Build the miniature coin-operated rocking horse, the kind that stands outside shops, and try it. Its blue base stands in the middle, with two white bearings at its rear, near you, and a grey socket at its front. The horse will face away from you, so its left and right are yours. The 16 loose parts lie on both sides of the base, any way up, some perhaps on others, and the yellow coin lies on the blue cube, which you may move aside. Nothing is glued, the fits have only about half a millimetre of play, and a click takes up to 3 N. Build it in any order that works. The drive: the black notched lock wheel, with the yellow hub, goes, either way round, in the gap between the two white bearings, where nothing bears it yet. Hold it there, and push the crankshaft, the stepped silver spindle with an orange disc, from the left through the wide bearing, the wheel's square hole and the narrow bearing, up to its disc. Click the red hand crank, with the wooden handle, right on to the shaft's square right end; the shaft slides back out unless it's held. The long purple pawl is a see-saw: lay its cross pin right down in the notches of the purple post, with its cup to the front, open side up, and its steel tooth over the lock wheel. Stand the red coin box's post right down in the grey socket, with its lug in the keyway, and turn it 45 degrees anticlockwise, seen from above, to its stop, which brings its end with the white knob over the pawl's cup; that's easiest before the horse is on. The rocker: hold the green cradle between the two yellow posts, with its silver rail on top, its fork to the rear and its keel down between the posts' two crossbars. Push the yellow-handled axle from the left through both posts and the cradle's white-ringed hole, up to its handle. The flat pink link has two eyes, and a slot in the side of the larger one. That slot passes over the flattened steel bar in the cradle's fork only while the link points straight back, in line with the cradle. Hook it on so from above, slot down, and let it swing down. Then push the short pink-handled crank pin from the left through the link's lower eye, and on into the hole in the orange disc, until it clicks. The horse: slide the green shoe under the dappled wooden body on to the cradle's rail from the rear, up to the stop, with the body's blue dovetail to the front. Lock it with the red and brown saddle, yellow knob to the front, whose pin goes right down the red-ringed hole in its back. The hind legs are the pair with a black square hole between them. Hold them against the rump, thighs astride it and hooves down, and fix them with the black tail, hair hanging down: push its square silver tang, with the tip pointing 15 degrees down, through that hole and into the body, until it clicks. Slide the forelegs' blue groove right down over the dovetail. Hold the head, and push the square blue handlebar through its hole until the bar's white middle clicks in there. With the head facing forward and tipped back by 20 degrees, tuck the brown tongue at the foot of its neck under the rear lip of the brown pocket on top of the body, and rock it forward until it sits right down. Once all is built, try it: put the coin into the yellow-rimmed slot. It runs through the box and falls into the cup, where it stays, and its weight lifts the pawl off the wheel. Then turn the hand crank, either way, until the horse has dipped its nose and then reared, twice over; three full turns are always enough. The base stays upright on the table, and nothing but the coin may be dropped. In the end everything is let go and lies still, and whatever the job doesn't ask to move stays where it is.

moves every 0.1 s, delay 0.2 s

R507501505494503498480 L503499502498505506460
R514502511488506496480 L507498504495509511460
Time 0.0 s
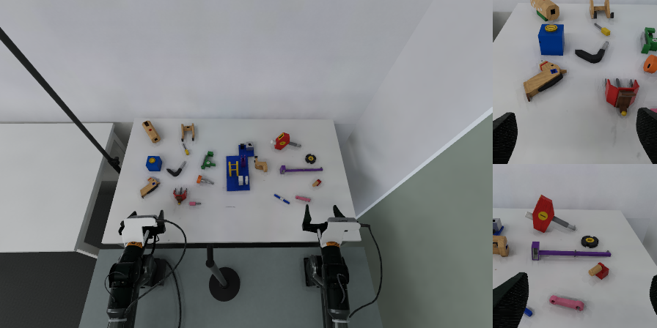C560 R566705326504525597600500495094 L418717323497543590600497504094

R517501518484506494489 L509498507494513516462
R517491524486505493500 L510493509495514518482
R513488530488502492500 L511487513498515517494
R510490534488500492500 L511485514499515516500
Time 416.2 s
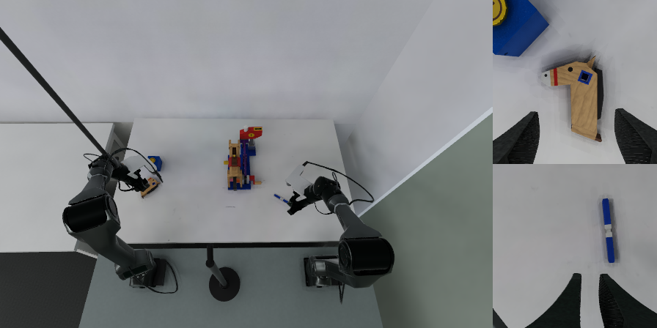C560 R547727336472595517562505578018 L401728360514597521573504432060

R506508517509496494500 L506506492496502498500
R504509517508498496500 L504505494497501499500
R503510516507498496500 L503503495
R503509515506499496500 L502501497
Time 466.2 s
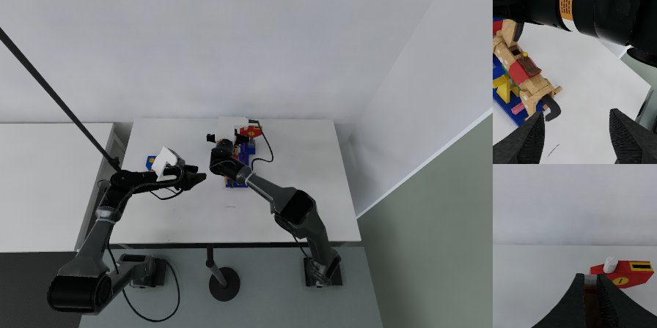C560 R489685394511547588599493491014 L467678343579546540559458431053

R495505497
R495506497
R496506498
R496506498
R496506498
R496506498
R496506498
R497505498
R498502498
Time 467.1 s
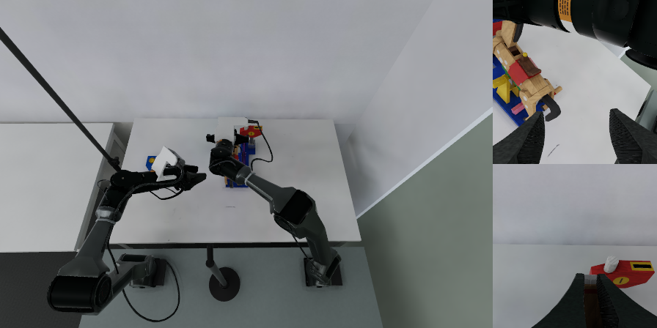C560 R488686394511547587599493491014 L467678343579546540559458431053

hold
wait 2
R501500499500499502490
R503500500
R504500499500499503490
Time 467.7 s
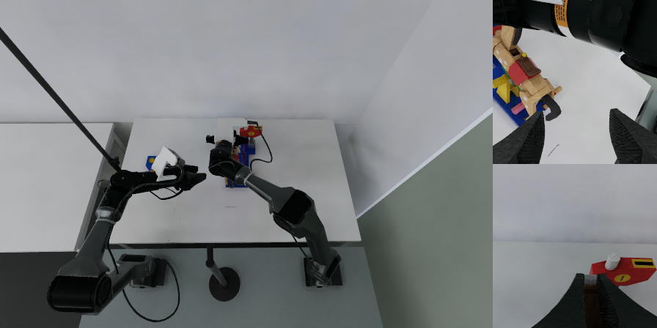C560 R488687394512548587599493491014 L467678343579546540559458431053

R502500499500497504490
R501500499500498503490
R501500500
R501499501
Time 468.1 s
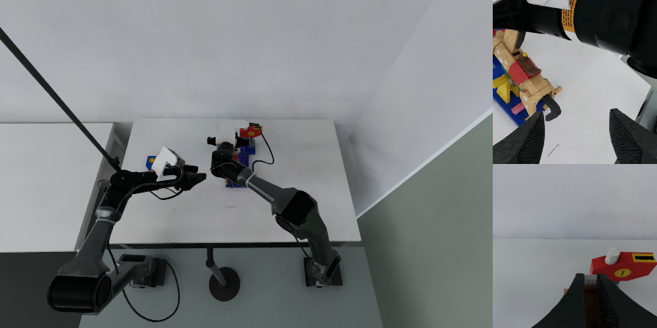C560 R489688392509549587600495492014 L467678343579546540559458431053

R501498502
R500498502
R500498502
R500498502
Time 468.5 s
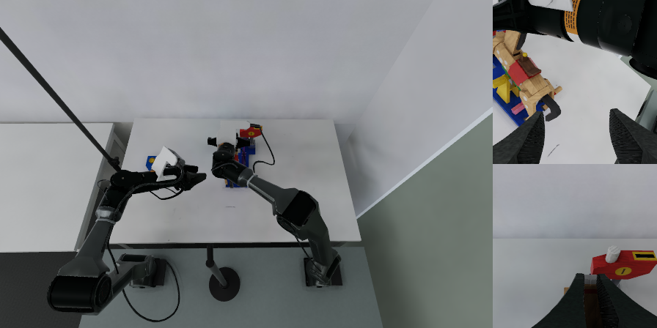C560 R489688392509548587600496492014 L467678343579546540559458431053

R500498502
R501498501
R501499501
hold
hold
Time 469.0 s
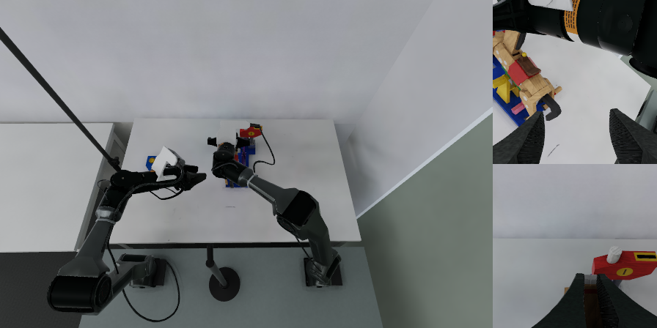C560 R489688392508548587600496493014 L467678343579546540559458431053

hold
R500500499
R500501497500499500490
R500501496
R500501496
R500501497
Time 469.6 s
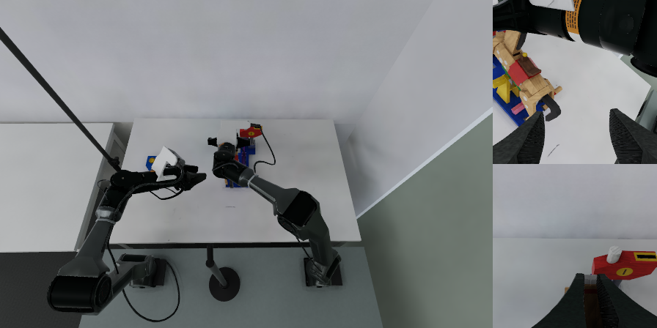C560 R489688392507549587600496494014 L467678343579546540559458431053

R500500497
R499500498
R499500498
R499500498
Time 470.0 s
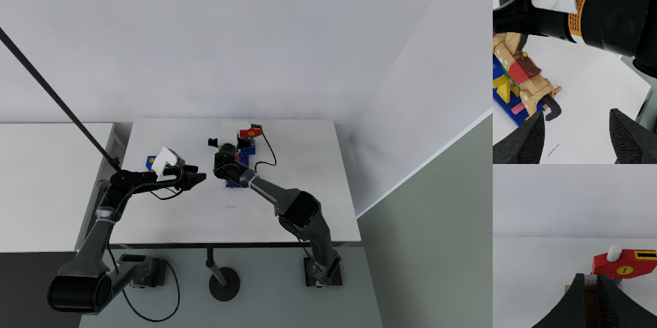C560 R489688391507549587600497494014 L467678343579546540559458431053

R499500498
R499500498
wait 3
R501501499498501501490
R501502499495501502490
R501503501492501501490
R500503504489500501490
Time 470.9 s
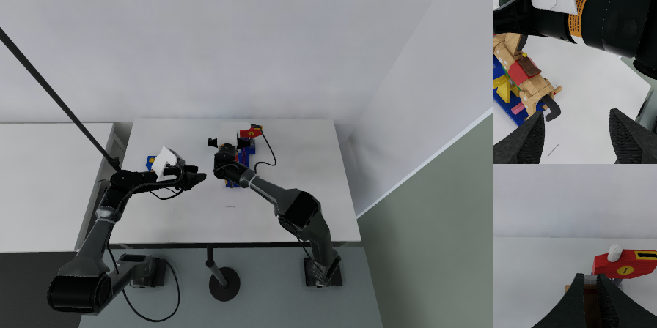C560 R489688391507549587600497494014 L467678343579546540559458431053

R500506506487500501490
R500506506487500501490
R500506506488500501490
R500506506488500501490
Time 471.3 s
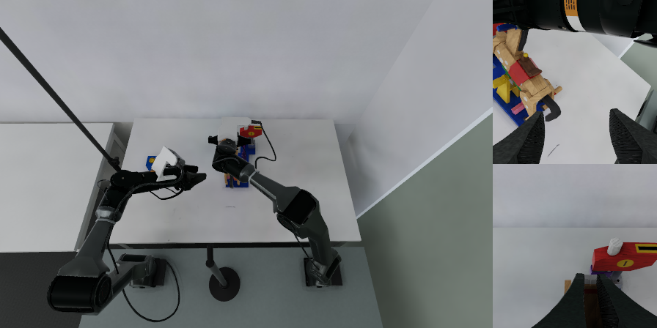C560 R489689393508559581600497492014 L467678343579546540559458431053

R499506506488499501490
R499506507488499501490
R499506507488499502490
R500506507488499502490
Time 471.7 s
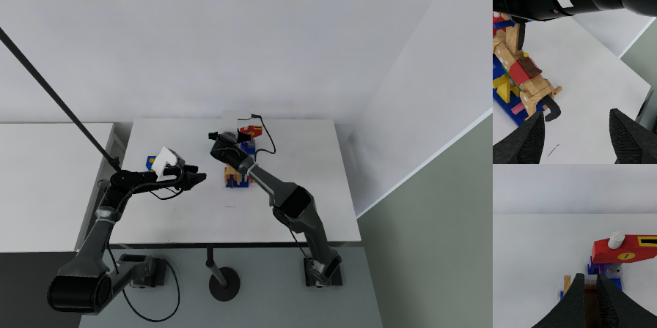C560 R489690395509568573600496492014 L467678343579546540559458431053

R499505504492499502490
R499503502495498502490
R498501501498498502490
R498501501498498502490
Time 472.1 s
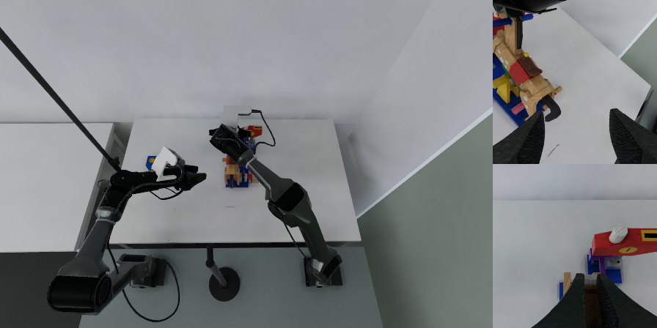C560 R490692396509574567600496492014 L467678343579546540559458431053

R498501501
R498501501
R498501501
R498501500
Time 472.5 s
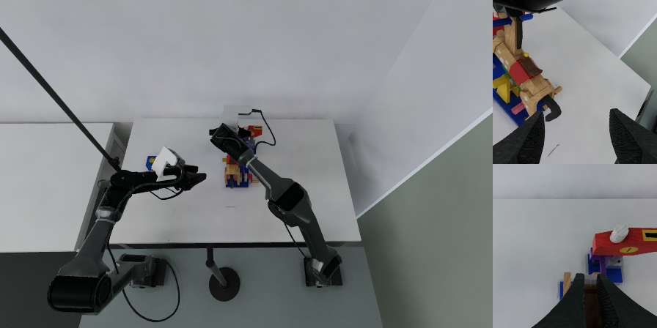C560 R490692396508575566600496492014 L467678343579546540559458431053

R498500500
R498500500
R498500500
hold
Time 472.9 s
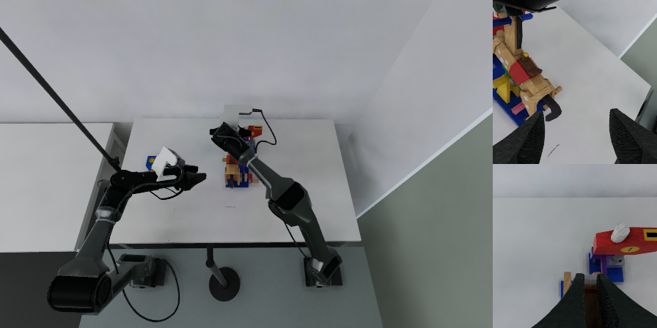C560 R490692396507575565600497493014 L467678343579546540559458431053

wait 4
R499500500500500500514
R499500500500500500508
R499500500500500500505
hold
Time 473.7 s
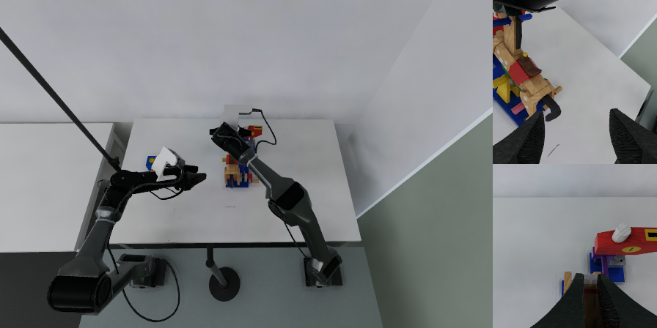C560 R489692396506576565600497493023 L467678343579546540559458431053

hold
hold
hold
hold
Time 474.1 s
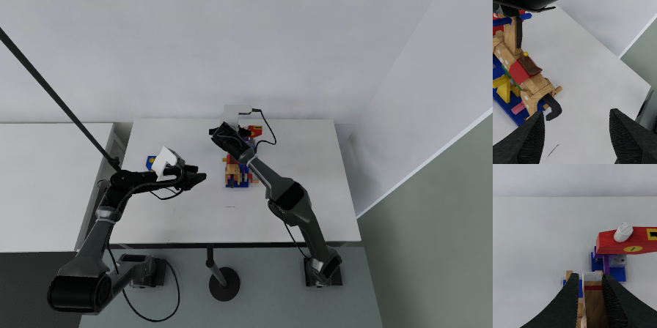C560 R489692396506576565600497494021 L467678343579546540559458431053

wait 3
R501489498505497500522 L497507505502503507487
R502480496509494500522 L494515510504507514487
R500469495514491500511 L491520514506511519493
R498462496518489502500 L489522515507513521500
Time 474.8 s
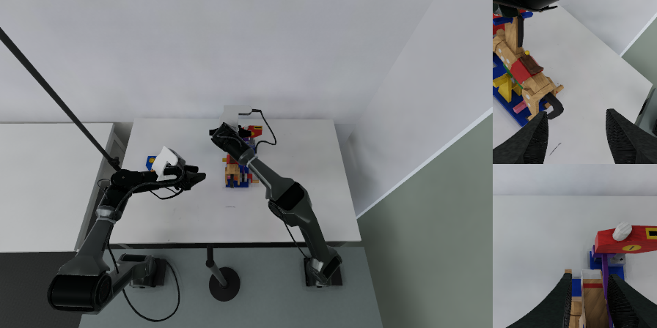C560 R490691395506575566600495496042 L466680344577550539560462430041

R500459496515491502500 L487522515507514521500
R503459495510493502500 L486522514506514521500
R517470496502496504500 L486520513505513519500
R530480497495497505500 L487517511505511517500
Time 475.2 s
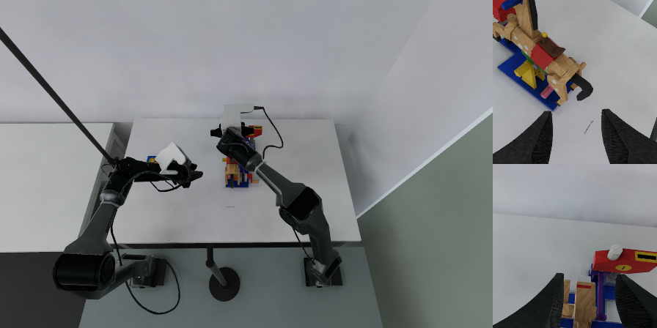C560 R490679394499564577600497504042 L462687350570564532556480419041

R540490498491499507500 L487515509505510515500
R543495497489500508500 L487513509505510514500
R543497494489500509500 L487513509504511514500
R542498492490500510500 L486513509504511514500
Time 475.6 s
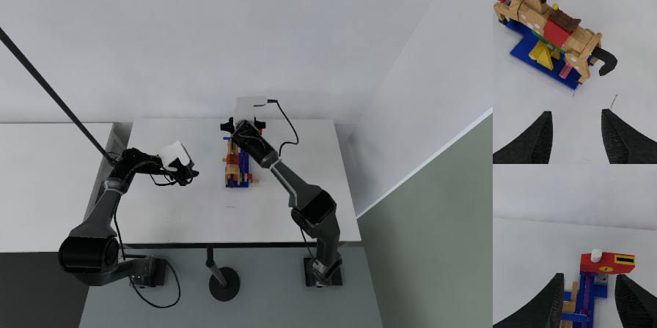C560 R502673392495568573600503505042 L458694354562574527548492413041

R528500494493500508500 L490508506503508511500
R526500492494500509500 L489508506503508511500
R527500490494501511500 L487508507503508511500
R534499489493502513500 L485510508503510513500
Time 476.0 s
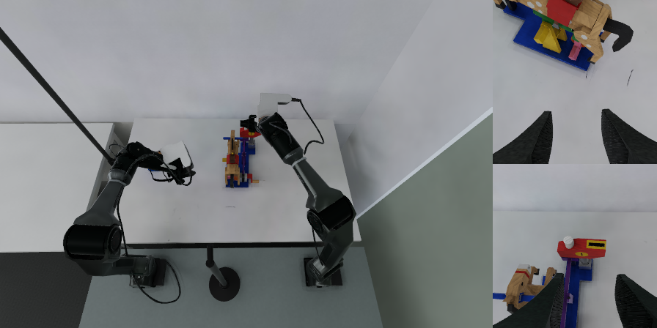C560 R515671389491574567599510503042 L454698358555580523540499408041

R523498493495501511500 L489507506503508511500
R523498493496502511500 L487507506503508511500
R525499492496503512500 L486508507503509512500
R532499491496505513500 L484509508503511513500
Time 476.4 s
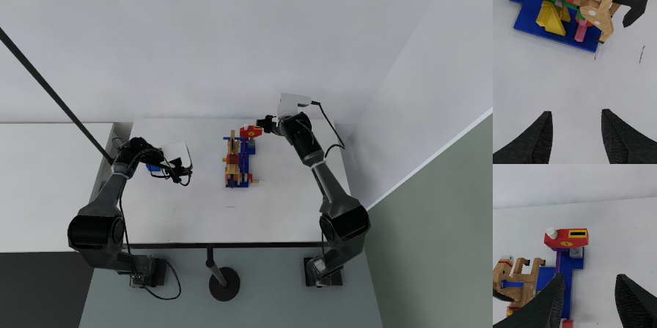C560 R526668385486576564598519499042 L450702361548585520532504405041

R522500494497504511500 L487506506503509511500
R522499495498505511500 L485506506503509512500
R525500495498506512500 L483507508503510513500
R530499494499507513500 L480508509503511514500
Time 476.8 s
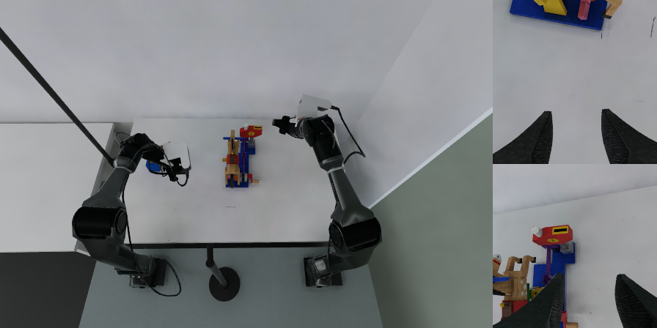C560 R538666382484576563596527492042 L446706364541590516522507403041

R531499494499508513500 L475511512503514517500
R530498494500509513500 L471513514503516519500
R523500496500507512500 L467514516502517521500
R516501498500505511500 L465514517502518522500
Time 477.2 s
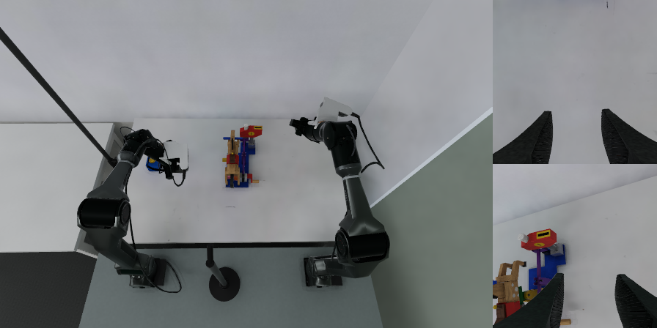C560 R551663377485575565592534482042 L440711368530595512508510401041

R505504502500502510500 L462512517501518523500
R497505506500501508500 L461510517501518523500
R492506508500500507500 L460508517501518522500
R492506509500500507500 L462506516501517521500
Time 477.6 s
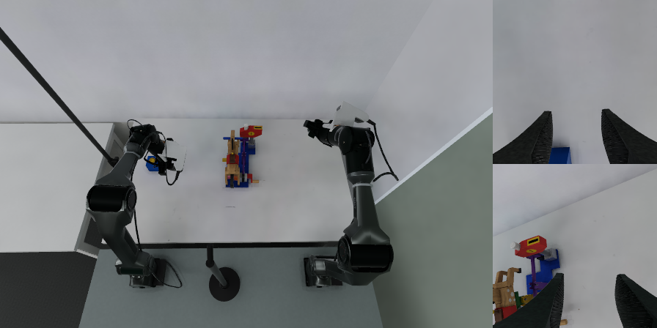C560 R558662374486573566590538477042 L430719375513599507487508401041

R492506510500500507500 L468501513501514517500
R491506510500500507500 L471498510501511515500
R493504510500500506500 L474495508502508513500
R495504508500500505500 L475493507502507512500
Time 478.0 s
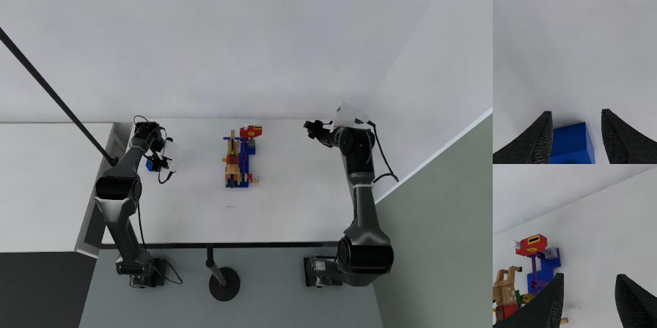C560 R557662375484573566589540478042 L423725380501600504471504404041

R498503505500500503500 L476491507502506511500
R499501503 L477489506503505510500
L480487504503504509500
L481487503503503508500
